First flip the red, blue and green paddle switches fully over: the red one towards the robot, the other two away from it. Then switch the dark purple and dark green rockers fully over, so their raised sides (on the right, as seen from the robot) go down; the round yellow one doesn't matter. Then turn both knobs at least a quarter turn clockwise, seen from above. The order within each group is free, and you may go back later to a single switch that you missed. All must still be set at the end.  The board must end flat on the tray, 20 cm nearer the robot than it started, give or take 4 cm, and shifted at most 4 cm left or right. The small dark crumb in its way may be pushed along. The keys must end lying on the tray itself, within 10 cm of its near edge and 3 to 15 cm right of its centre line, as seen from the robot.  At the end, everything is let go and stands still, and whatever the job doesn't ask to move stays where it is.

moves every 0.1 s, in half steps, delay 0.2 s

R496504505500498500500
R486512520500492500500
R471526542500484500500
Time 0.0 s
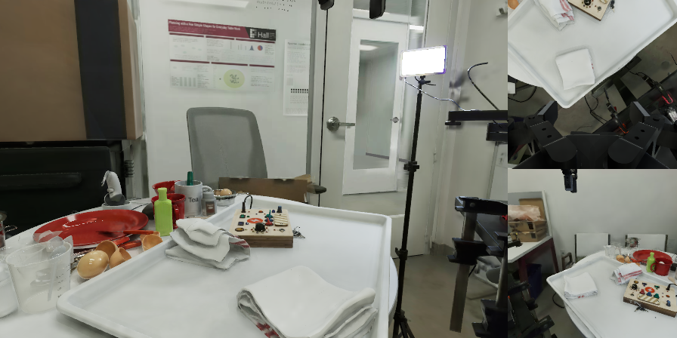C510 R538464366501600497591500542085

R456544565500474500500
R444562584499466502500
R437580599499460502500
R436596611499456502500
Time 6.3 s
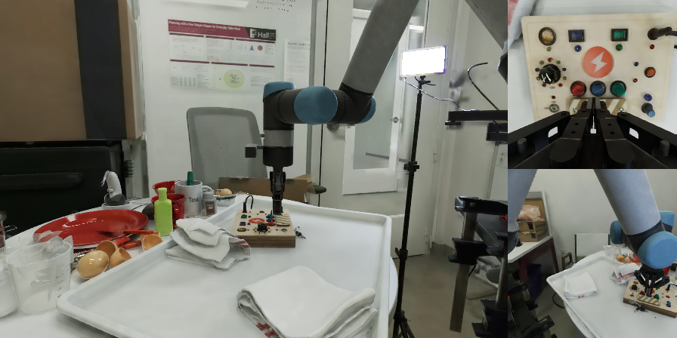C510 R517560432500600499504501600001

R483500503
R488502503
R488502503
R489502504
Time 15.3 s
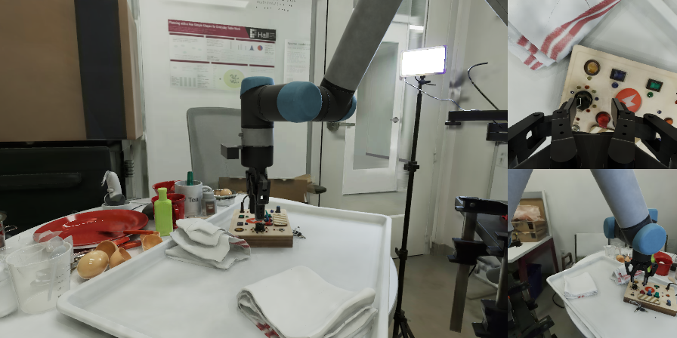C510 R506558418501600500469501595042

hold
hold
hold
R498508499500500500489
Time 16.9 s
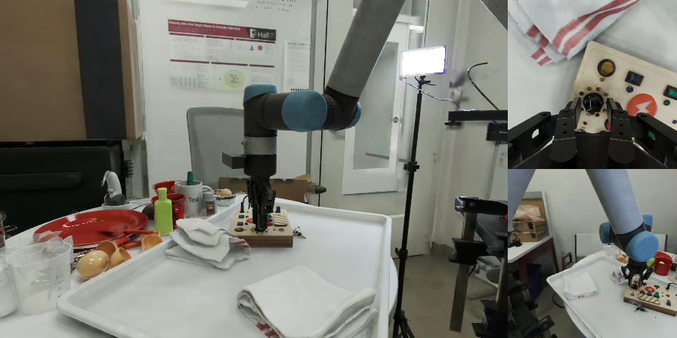C510 R506562418500600500467500594030

R504494497
R501498498496500500500
R501496498491500500500
R499498502493544501490
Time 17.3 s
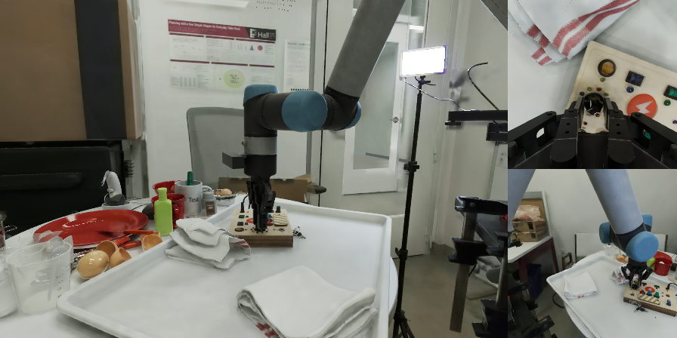C510 R506562417500600500467500594023

R499498502496588498490
R501498503500622496490
R502498501500622496490
R502498501500622496490
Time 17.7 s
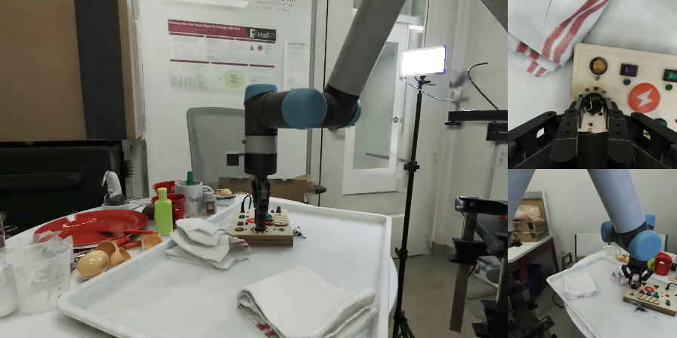C510 R506562417500600496509504600023

R499498502500622496490
R499498502500624496490
R499498502500624496490
R500498500500622496490
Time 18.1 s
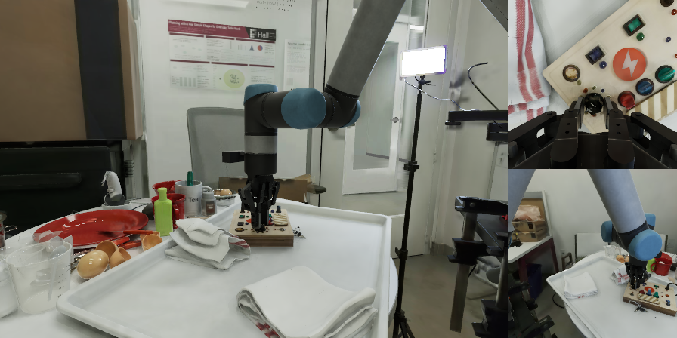C510 R506562417500600496576502566023

R500498500500622496490
R501498503501578498514
R501498503500534500511
R502498501500500500511
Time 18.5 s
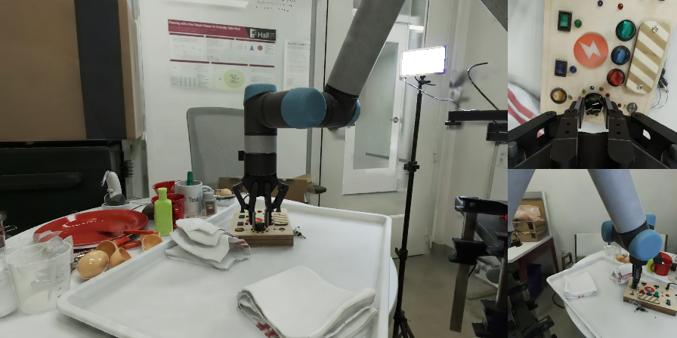C510 R506562417500600496600500498023

R500498500
hold
hold
hold
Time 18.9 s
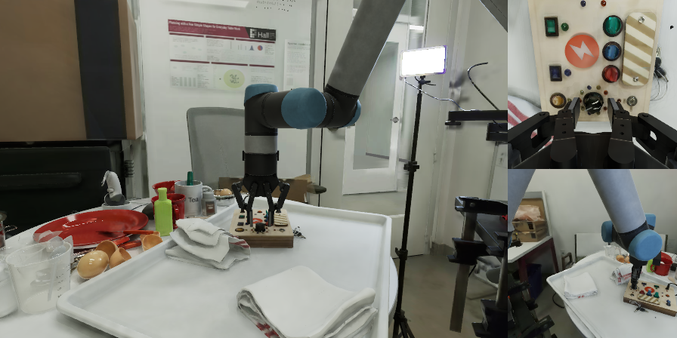C510 R506562417500600496600500498034

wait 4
R500490500
R500480500
R500470500
R500468500
R500474500
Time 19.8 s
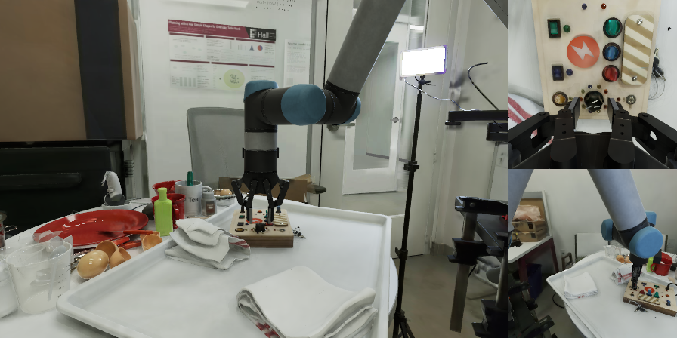C510 R506559417500600496600500498034

R500486500
hold
hold
hold
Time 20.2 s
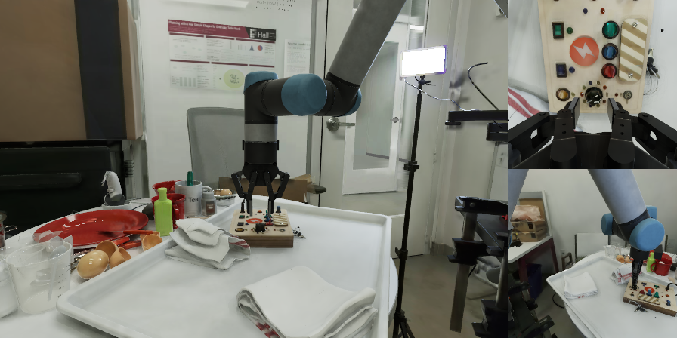C510 R506556417500600496600500498034

R502502510500496500500
R510502536502488501500
R520504569502480501500
R533506598504472502500
R543510614503466499500
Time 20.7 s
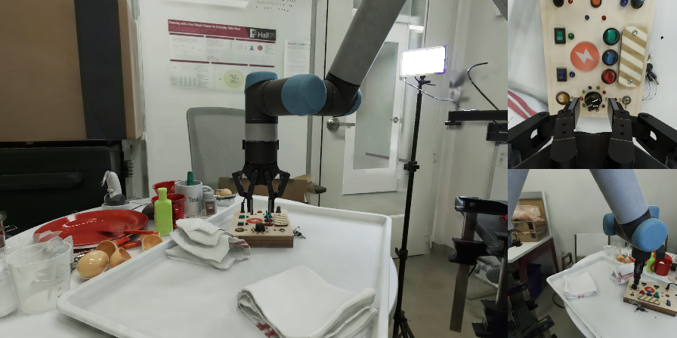C510 R507555423500600497600501504034

R550510617503464499500
R551510611503466499500
R547510591502472501500
R534510558501480498500
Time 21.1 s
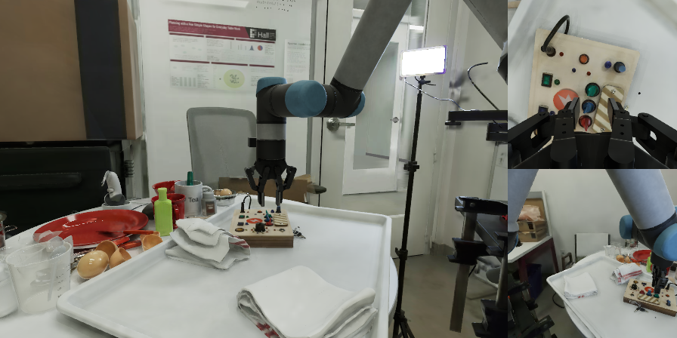C510 R515556443500600499597500525034

R518508527501492498500
R506508505
R503508499
R504508497
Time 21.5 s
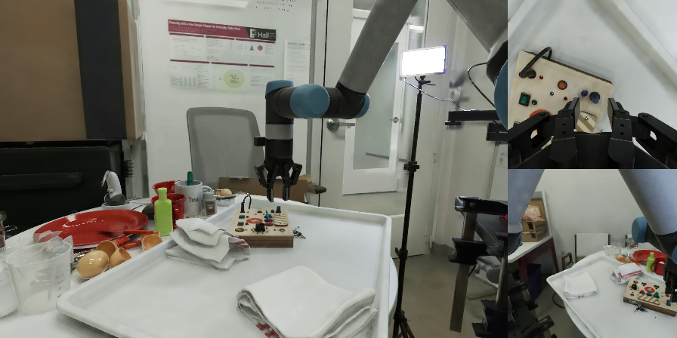C510 R519556451500600501594500533034

R504506497
R504506497
R501504498
R501504498
hold
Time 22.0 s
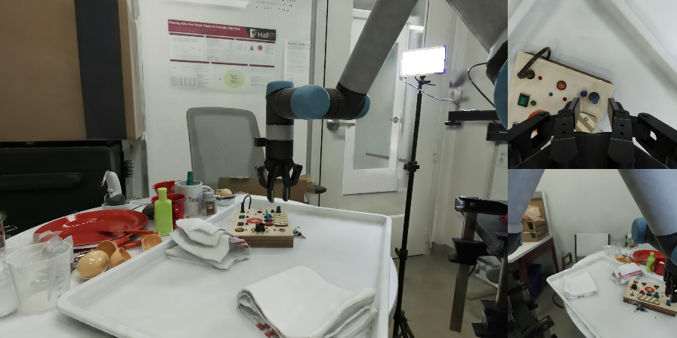C510 R519557451500600501594500533034

hold
hold
hold
R500512500500500500489
R502524501500500500489
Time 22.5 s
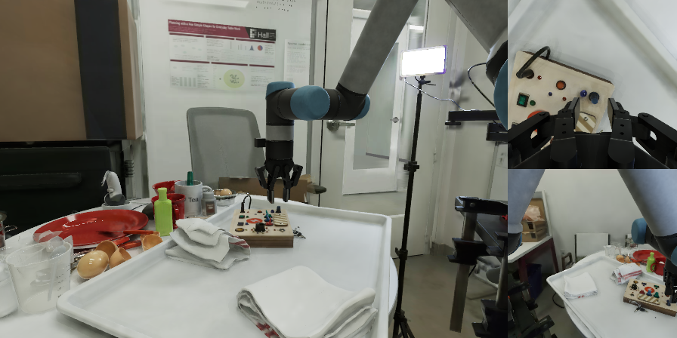C510 R519557451500600501594500533034

R502522501500500500490
R502518501
R500516500
R500514500
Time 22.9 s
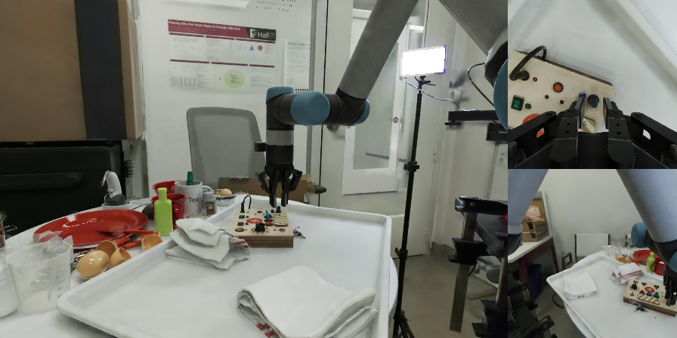C510 R520560451500600501594500533023

R500508500
hold
hold
R500498500500500500484
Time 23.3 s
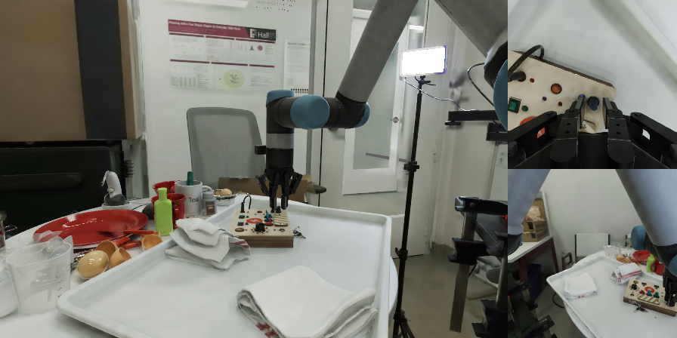C510 R520562451500600500594500533023

R500498500500500500484
R500498500500500500486
R499498502500500500494
R499498502503500499494
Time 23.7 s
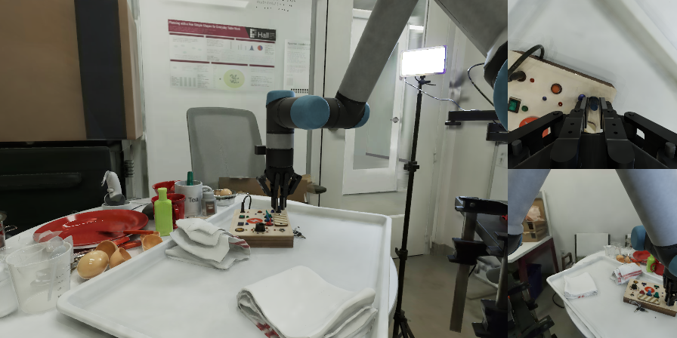C510 R520562451500600500594500533013

R499498502506500496494
R499498502506544496490
R500498500504588500490
R500498500503622504490
R498498499503622504490
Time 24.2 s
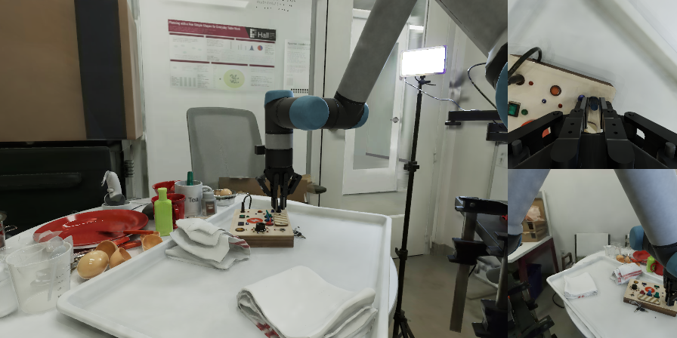C510 R520562451502600503599497510013

R497498501503622504490
R497498501503622504490
R497498501503622504490
R497498501503622504490
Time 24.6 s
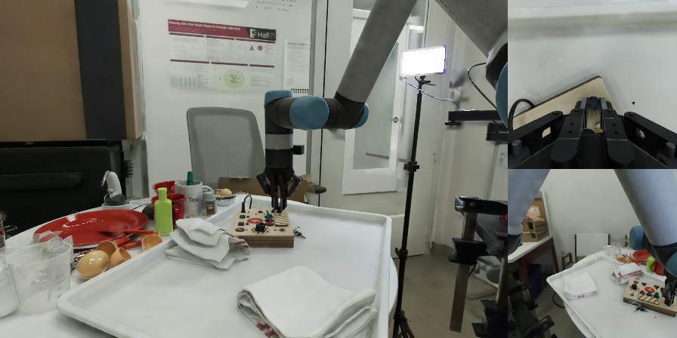C510 R520562451502600503578500438013

R497498501503620504490
R497498501503622504490
R497498501503576504514
R497498501501534503511
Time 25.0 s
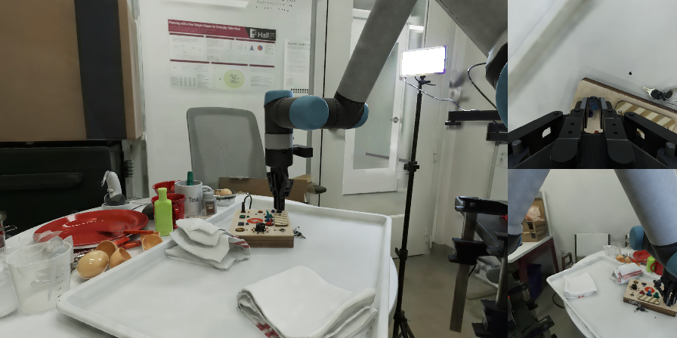C510 R520562451503600503514502401013

R497498501500498500511
hold
R498498504
hold
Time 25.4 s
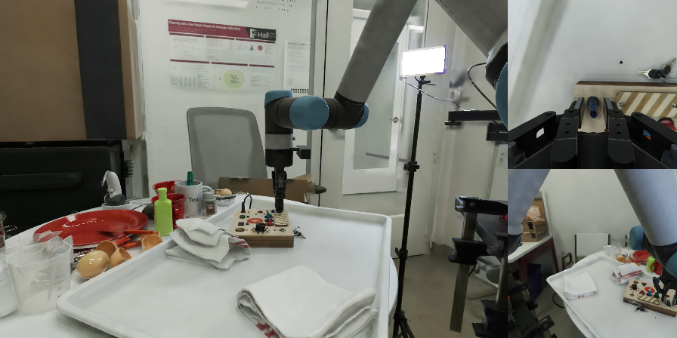C510 R520562451502600503499503400024

hold
hold
hold
hold
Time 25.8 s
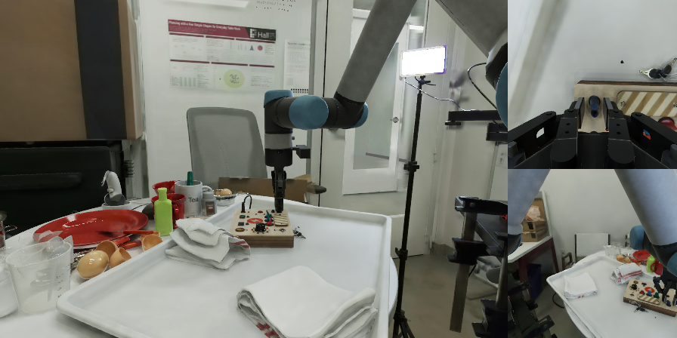C510 R520562451503600503499503400024

hold
R500490500
R501480498
R500470500
R500466500
R500464500
R500462500
R500462500
